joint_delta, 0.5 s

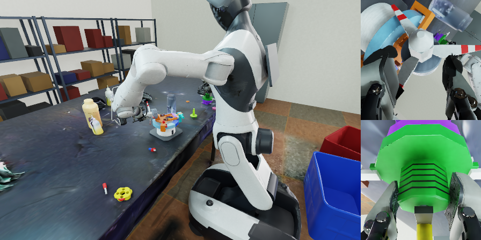R joints 38 -38 -81 -88 -34 -34 32, 351 -521 83, -5 -26 -97, 98 -20 0, 50. L joints -23 -33 60 -84 -96 -8 -45, 442 250 185, 25 -78 -58, 55 -38 75, 46. Camera -279 985 684, 46 -75 -47, -85 -53 0

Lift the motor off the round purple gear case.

R564509477472508475520457 L500500500500500500500501
